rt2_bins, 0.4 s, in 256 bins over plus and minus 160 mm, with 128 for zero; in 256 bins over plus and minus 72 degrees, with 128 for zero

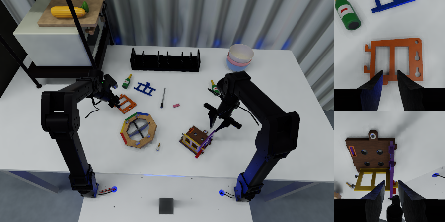R 235 -195 126, -31 25 -92, -65 -76 1, 21. L 427 270 48, 35 -32 -88, -69 -72 -1, 22. Camera -171 4 853, 56 1 -83, 2 -100 1

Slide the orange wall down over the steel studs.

0 128 128 128 128 128 128 193 128 126 129 128 128 128 189
